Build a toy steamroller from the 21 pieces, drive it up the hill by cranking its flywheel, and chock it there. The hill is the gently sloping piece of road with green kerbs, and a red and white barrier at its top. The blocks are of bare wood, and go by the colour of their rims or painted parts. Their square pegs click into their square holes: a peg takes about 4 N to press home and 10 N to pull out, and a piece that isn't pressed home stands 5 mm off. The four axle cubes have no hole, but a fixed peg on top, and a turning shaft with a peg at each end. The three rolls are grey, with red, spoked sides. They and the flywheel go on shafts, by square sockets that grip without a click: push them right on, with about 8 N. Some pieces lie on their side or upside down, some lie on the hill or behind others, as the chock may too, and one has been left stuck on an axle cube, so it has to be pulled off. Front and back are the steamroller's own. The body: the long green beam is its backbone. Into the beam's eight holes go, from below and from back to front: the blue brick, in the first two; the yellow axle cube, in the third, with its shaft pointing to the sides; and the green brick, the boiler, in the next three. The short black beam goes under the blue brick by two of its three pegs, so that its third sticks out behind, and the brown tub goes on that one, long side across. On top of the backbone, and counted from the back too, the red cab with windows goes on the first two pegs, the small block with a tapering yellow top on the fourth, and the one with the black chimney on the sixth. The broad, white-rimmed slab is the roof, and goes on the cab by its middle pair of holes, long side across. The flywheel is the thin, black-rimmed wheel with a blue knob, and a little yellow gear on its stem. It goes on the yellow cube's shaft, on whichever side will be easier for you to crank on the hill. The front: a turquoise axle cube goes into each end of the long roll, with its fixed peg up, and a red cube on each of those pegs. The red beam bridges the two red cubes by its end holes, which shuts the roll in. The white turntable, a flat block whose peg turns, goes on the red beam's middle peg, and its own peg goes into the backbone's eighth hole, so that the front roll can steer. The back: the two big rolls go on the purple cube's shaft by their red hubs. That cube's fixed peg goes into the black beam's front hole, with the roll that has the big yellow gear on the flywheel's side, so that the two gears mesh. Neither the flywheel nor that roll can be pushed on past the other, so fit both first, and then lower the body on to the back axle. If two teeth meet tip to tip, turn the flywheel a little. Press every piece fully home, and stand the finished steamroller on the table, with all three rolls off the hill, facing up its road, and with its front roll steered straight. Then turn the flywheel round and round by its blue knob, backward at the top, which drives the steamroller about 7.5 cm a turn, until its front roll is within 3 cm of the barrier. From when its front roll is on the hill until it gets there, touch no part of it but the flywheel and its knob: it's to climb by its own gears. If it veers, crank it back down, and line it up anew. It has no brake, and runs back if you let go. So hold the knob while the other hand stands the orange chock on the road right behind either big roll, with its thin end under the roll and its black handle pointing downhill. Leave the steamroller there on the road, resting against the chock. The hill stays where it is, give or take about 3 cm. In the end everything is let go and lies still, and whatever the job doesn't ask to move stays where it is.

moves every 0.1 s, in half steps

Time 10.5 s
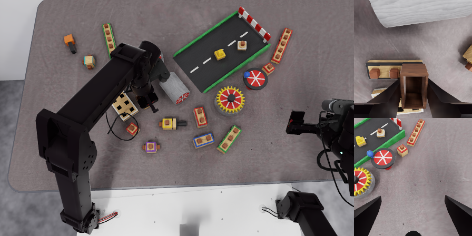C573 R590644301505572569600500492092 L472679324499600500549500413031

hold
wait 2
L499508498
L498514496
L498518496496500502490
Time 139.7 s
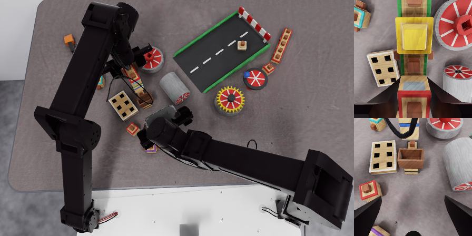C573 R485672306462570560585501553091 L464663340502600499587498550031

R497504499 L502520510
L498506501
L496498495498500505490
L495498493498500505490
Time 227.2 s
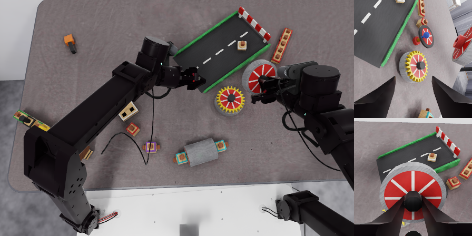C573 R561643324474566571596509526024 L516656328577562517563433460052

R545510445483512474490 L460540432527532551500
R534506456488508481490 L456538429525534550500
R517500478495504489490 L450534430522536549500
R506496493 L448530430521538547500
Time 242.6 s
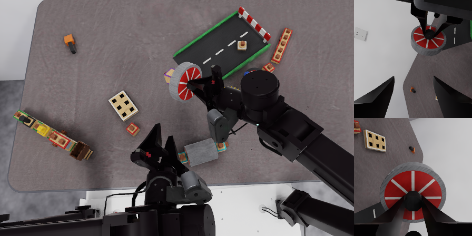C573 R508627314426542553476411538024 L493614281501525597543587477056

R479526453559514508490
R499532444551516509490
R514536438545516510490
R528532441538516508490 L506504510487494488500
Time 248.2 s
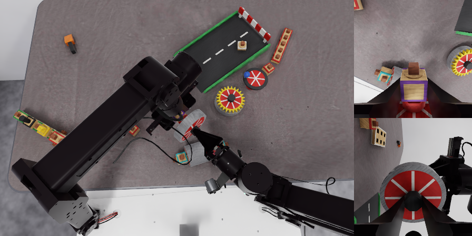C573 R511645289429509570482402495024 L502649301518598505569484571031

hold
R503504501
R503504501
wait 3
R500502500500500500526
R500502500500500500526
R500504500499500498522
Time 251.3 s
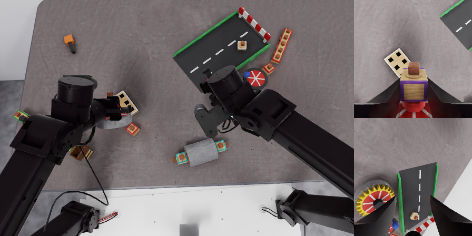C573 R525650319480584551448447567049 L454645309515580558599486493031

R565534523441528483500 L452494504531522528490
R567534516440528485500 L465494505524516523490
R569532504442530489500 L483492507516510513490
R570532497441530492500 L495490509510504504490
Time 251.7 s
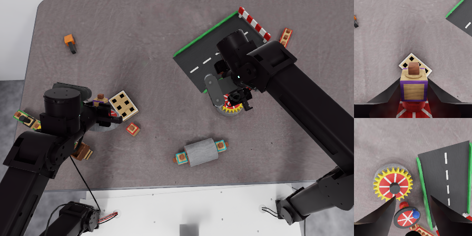C573 R538654326495597524461476589049 L448646308511575565599500483031

R561540490446526494500 L501490508507502501490
R550552486453524495500 L501492508506500500490
R525558481470512499500 L500492506
R507558480483504500500 L500492506
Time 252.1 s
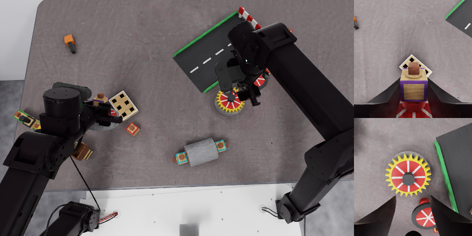C573 R547662326500600503474497596049 L448645309511574566599500483031

R497538486493500503500 L500494504
R493516492495498504500 L502496504
R493504494495498504500 L501498502
R496502491494498502500
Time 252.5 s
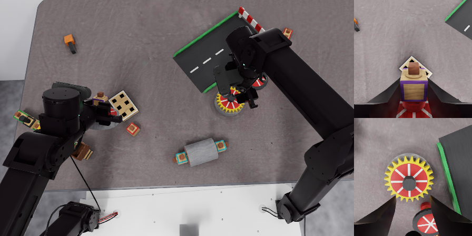C573 R546665326500600503474497596049 L448645309512573567599500483031

R497504488493498503500
R497506488493498503500
R498504490494498502500
R500504496
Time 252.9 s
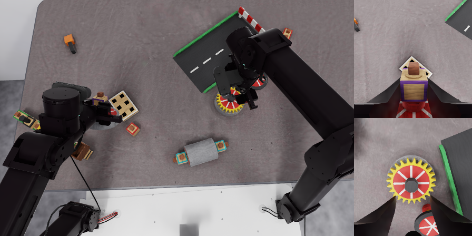C573 R546665325499600501473498596049 L448645309512573567599500483031

hold
hold
hold
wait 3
R497518499
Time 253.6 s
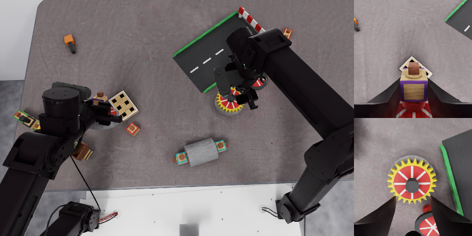C573 R546666325498600500473499596049 L448645309512573567599500483031

R497532499
R496530502501500497500
R495524504
R498520505
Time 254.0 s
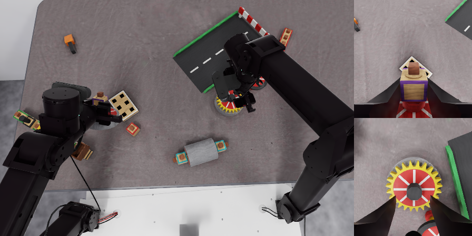C573 R546671324499600499473500596049 L448645309512573567599500483031

R500520504
R500518504
R500516506
R500508506
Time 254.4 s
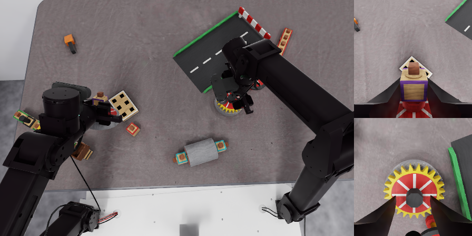C573 R545675324499600499472500596049 L448645309512573567599500483031

R500510504
R502512504
R502508504
R500504506
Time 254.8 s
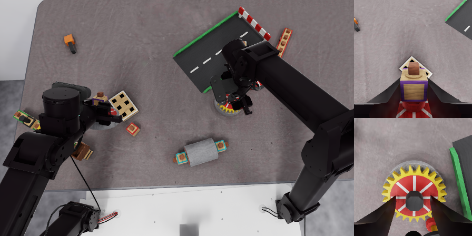C573 R545676324499600499472500596049 L448645309512573567599500483031

R502500504
R502500504502502499460
R502500504502502499460
R502498504502502499465
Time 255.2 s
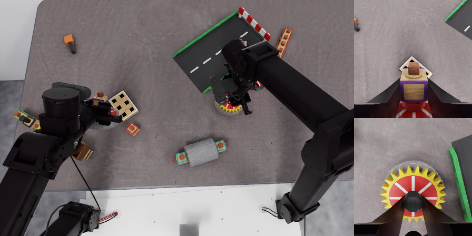C573 R545676324499600500473500596024 L448645309512573567599500483031

R501498502502500499477
R501500502502500499477
R501500502502500499477
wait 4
R501466502 L515494500507510512490
R500432504 L530490501513520523490
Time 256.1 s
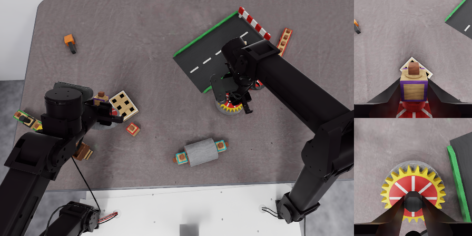C573 R545673325500600501473499596024 L450644309511572569598504480031

R479412485495488515490 L546482496524530533490
R463412463492474529490 L553478493528534543490
R448422446489462541490 L556470490533534545490
R439428445491458547490 L556466488536532546490
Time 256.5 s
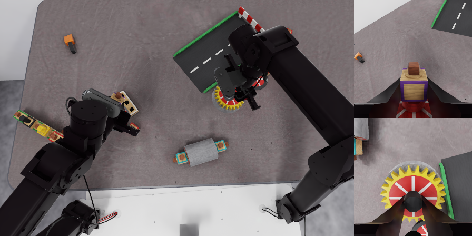C573 R540658320484599497459496591024 L461639308512561578587532462031

R436432444496456549490 L556464479537530543490
R436430444500456552490 L557462475539528543490
R440426442502456553490 L554458467540526540490
R440426442503456555490 L551454462542524539490
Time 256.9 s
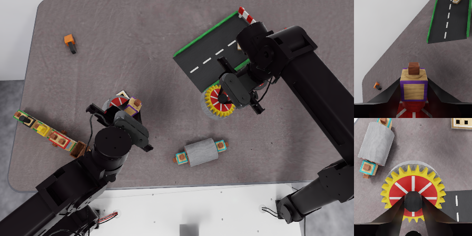C573 R531647311459591490440481578024 L473632302516543589566562458031

R444424441505456554490 L545454451541520537490
R445420440505458556490 L542452444540518535490
R450414440508460557490 L532456442538514530490
R454410439511462558490 L524460443537510526490
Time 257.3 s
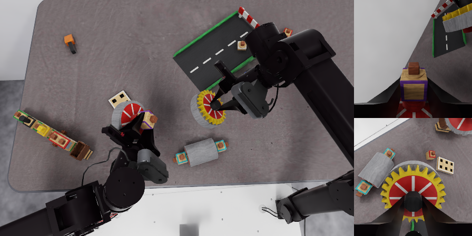C573 R523635302438577483432458560024 L483624290523524594547582467031

R458408439513462559490 L511470452528506521490
R462406438514464561490 L504476462520502518490
R468404437514466561490 L499488481511500511490
R473400438517466562490 L496500495505498507490
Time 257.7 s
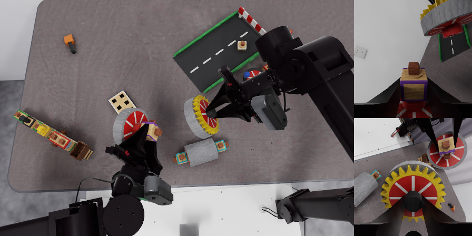C573 R518621293422557475438433541024 L485619284526515595539589475031

R478402440517470558490 L494504500
R484408444516474554490 L496504500
R490424454510480546490 L496504500
R493436462507484538490 L496504502
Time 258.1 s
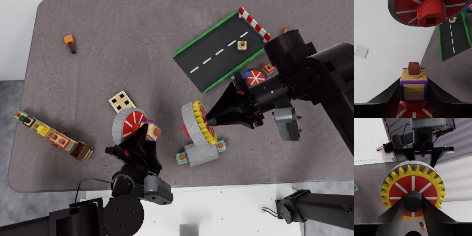C573 R517610285413539469453415525024 L484620284525515596539589476031

R495456476502490525490 L496502502
R496468484499494518490
R497474486497496514490
R497476488496496512490
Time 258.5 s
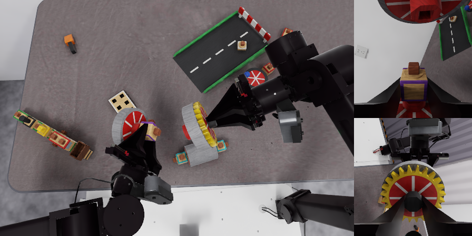C573 R516608284413536468456413522024 L484620284524515596538589476031

R495474489496496512490
R495474489494496513490
R496482491496498510490
R498488494498498505490
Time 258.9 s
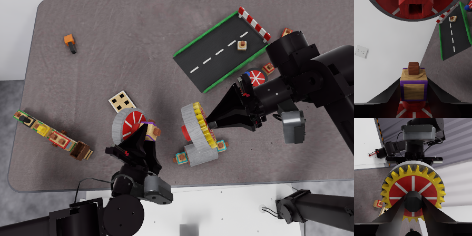C573 R516606283411532466459411523024 L484620284524515596538589476031

R499492498
hold
hold
hold
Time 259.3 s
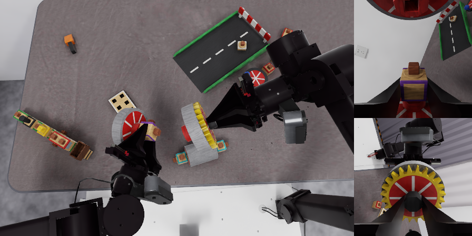C573 R516605282411531466460411523024 L484620284524515596538589476031

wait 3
R499502492504506494490 L503506497494496500490
R498504486508510488490 L506512493487492499490
R498500486515522483490 L504514490484486498490
R496498491518532480490 L500512485482480499490
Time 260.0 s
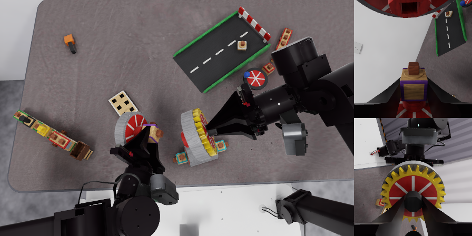C573 R516605278411538473456413522024 L486622283519523595538588471031

R490494502516536485490 L496502484487476499490
R483490511512536493490 L490496485493476499490
R474500515507526497490 L486486486502478499490
R467508515506516500490 L488476487506480500490
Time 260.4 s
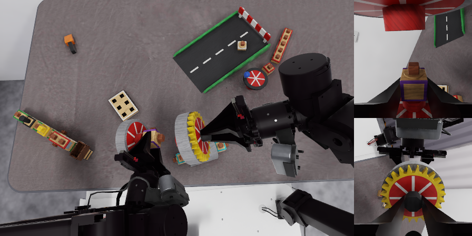C573 R512605276411543487455414524024 L486621280508528596542586471031

R476506516506510500490 L501472493506486500490
R490498517507510501490 L513472499506492500490
R498494516507508501490 L509480501506494500490
R500494515507508501490 L501486502507496501490
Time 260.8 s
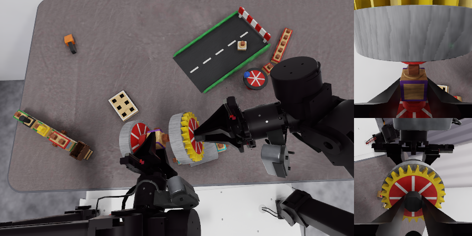C573 R510606276411543488455414525024 L489618279504528596543586473031

R500494515509506501490 L494492502505496502490
R500494515509506501490 L494492502505498502490
R500496511506504500490 L494492502505498502490
R500496506 L494492502505498502490
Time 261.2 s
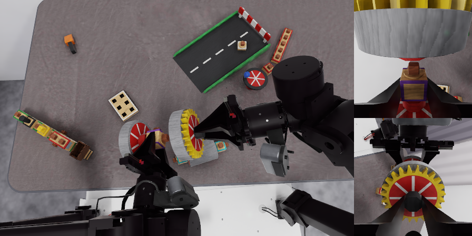C573 R510605278410543491456414524024 L488617279504527596544586474031

R500498504 L494494502
L496496502
hold
hold
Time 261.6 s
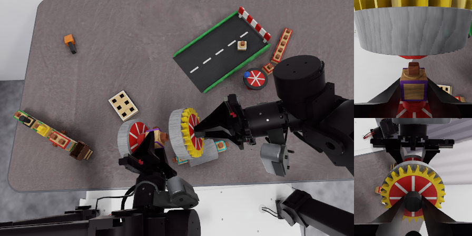C573 R510605278410543492456413523024 L488617279503526597543587476031

hold
L506496500
L511494500
L514492498
L510494498501500497490
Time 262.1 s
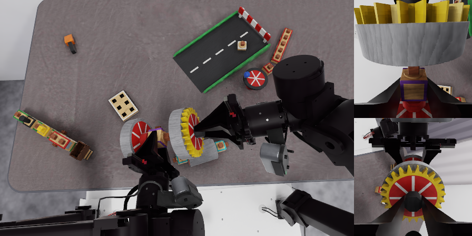C573 R510605278410543492456413523024 L490616279503526597542587476031

L508496499
L506496500
L508496499
L508496499
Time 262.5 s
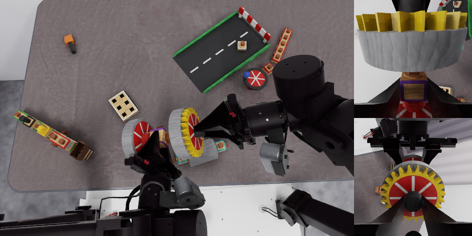C573 R510605278410543492456413523024 L491616279503525597542587476031

L506496500
L506496500
L504496500
L504498500
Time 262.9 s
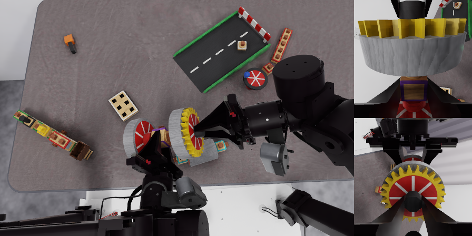C573 R510605278410543492456413523024 L491615279503525597542587476031

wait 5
R499504498 L508496499500500496490
R497506497497500499490 L515492500501502493490
R496510500 L523488499502502488490
R492514501495498498490 L529484497502502484490
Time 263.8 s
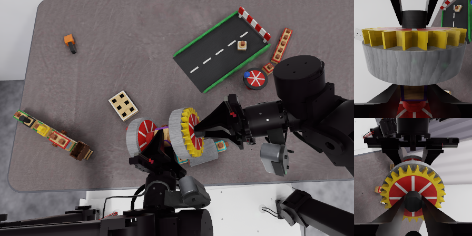C573 R510605279410543492456413523024 L493614280503524597544587477031

R494514500 L520488496502502488490
R493516499494498496490 L519488494501502487490
R490518497494498496490 L524486495501504482490
R490518497494498496490 L523486493501504482490
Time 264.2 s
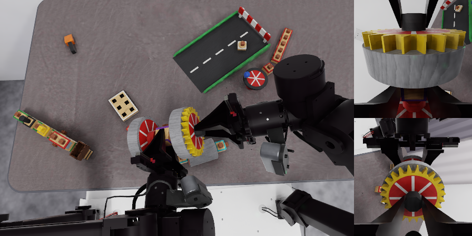C573 R510605279410543492456413523024 L494614280503524597544587477031

R490520497494498496490 L523486493501504482490
R495516498497498497490 L517492495501502487490
R495510498 L513494495501502491490
R497506499497500499490 L507498495500502494490
